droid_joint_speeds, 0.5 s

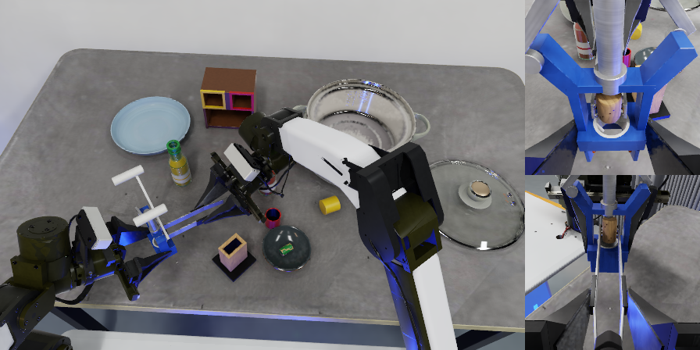R joints 36 126 102 -62 -67 -87, 259 84 132, -55 75 -37, 81 59 0, 27. L joints -9 34 12 -9 39 23, 202 158 118, 54 -73 -42, -81 -59 0, 46. Camera -78 -30 726, 58 2 -81, 5 -100 1

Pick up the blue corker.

[0.02, -0.02, -0.04, 0.07, 0.00, 0.05, 1.00, 0.00, 0.00, 0.00, 0.00, 0.00, 0.00, 1.00]
